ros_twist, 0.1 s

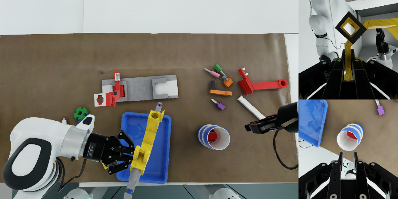R 431 -337 314, -21 26 -94, 30 -90 -31, 25. L 343 29 351, -26 -95 -16, 95 -28 11, 11. Camera 459 2 858, 12 0 -99, -1 -100 0

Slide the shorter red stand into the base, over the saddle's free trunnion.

right_twist: {linear: {x: 0.012, y: -0.164, z: -0.003}, angular: {x: -0.36, y: -0.26, z: -0.39}}
right_gripper: {position: 0.026}
left_twist: {linear: {x: 0.000, y: 0.000, z: 0.000}, angular: {x: 0.00, y: 0.00, z: 0.00}}
left_gripper: {position: 0.000}
